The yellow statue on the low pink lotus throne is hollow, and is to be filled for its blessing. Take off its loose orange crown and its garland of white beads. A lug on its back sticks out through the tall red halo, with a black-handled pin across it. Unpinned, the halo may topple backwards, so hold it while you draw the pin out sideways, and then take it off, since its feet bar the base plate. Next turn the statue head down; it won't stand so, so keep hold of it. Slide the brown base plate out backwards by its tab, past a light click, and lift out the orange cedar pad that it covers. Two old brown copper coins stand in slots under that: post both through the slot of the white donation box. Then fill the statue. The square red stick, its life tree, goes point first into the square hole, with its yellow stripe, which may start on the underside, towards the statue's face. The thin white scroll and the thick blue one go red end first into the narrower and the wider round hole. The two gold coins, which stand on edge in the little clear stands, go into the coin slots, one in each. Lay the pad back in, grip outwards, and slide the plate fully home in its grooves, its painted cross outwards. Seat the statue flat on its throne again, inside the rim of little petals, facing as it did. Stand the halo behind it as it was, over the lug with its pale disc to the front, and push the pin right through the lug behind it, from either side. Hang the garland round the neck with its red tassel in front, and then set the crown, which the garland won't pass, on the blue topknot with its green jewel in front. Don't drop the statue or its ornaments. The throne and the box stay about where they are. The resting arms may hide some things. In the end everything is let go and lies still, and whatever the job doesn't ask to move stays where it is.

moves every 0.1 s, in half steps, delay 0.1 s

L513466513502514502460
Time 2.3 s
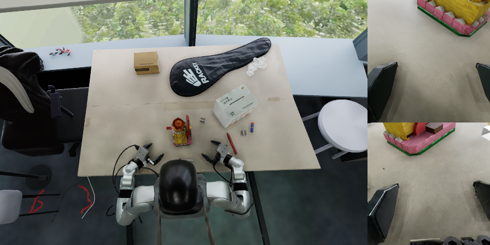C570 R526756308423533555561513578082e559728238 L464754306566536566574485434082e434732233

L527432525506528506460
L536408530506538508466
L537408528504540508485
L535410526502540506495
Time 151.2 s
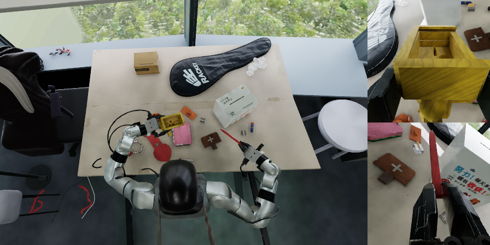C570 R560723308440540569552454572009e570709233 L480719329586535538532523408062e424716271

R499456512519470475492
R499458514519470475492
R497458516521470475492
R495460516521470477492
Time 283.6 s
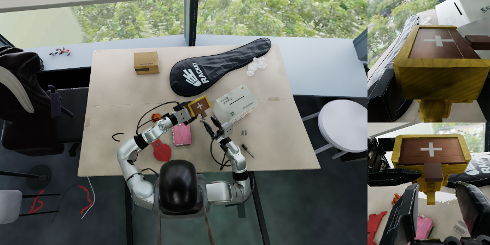C570 R524714331441499581578526557039e561730254 L510711344578525557545541420062e439706291

R494502498526504461500 L473496527465484484490
R490510497524504459500 L473494527463484482490
R490510499526502459500 L477492521461486482490
R490508499526502459500 L479492517461488480490
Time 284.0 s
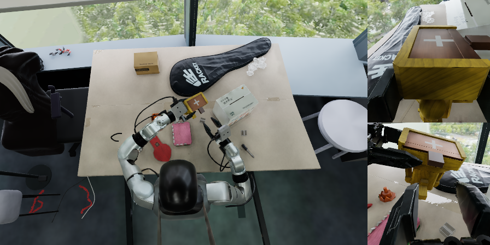C570 R523714331443500582582499557039e562729252 L506710349576529559555519419062e440705292

R490510499526500459500 L477496515461490480490
R490510497526500459500 L479498513461492480490
R490510497526498459500 L481500511461494478490
R492512498524498461500 L481502509461494478490
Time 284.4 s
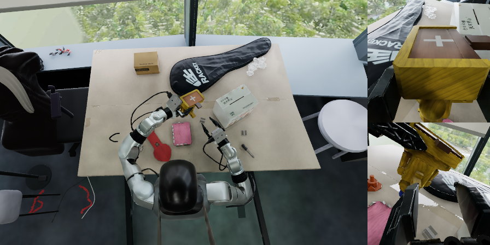C570 R521715331442500582577467554039e564727252 L502709352575533557562492422062e441703293

R492512500524498461500 L482506507461494476490
R492514498524498459500 L482508505461496476490
R492514500524496459500 L484514503461498474490
R492512500526496459500 L484518501461498474490
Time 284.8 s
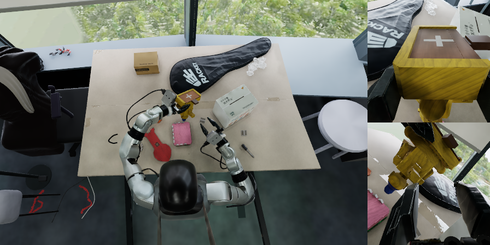C570 R520716331441501581567445550039e565726252 L499711354577535554564470429062e442703293

R492512500526494461500 L484524501463500472490
R490508499526494461500 L482528499464500470490
R492508500526494459500 L480540499464500470490
R492508500526494459500 L480542499464500468490
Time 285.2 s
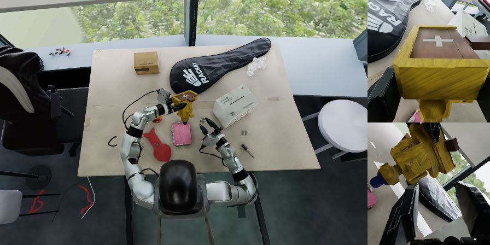C570 R518717331438503578548422541039e567723253 L494717355581533549558444441062e443704293

R492510500524494459500 L482548497466502466490
R492508500524492461500 L480550497466502466490
R496508500515496475500 L486538495477502477490
R496508500516496473500 L492522496489502489490
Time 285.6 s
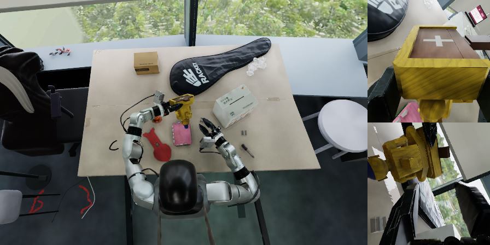C570 R517718331436506577531411532039e568721255 L491724356585528545549427452062e444706293

R494508500520494469500 L500504492496504496490
R494508500524492461500 L505502490498506498490
R494510502524492461500 L507502490498506498490
R494508502522492459500 L507500490498506498490
